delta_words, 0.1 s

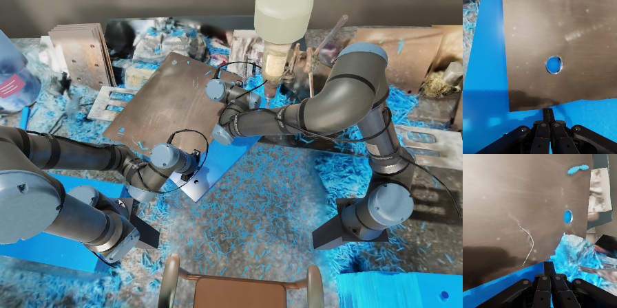R 17 965 786, 28 78 56, 35 -63 69, 1. L -163 973 431, 15 94 31, 42 -34 84, 1. Camera 1005, -2 89 45, 100 2 0

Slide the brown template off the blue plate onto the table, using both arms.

R left 2 down 2 away 4 ccw 1 close 1 L left 1 away 2 tipaway 0 close 1
